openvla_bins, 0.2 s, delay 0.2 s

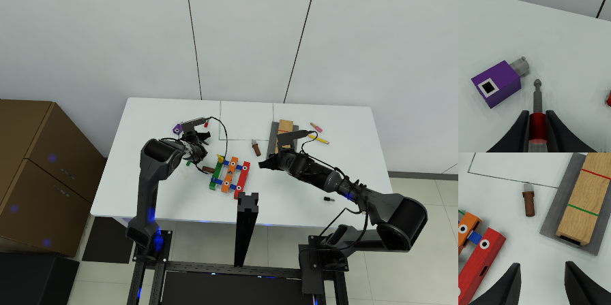R 170 20 935, -11 -8 99, 98 -18 9, 37. L -176 -84 1176, -25 -39 89, 95 -29 14, 13. Camera 1016, -1 -49 -87

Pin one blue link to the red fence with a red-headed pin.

128 128 128 128 128 128 94 132 129 122 128 149 111 0
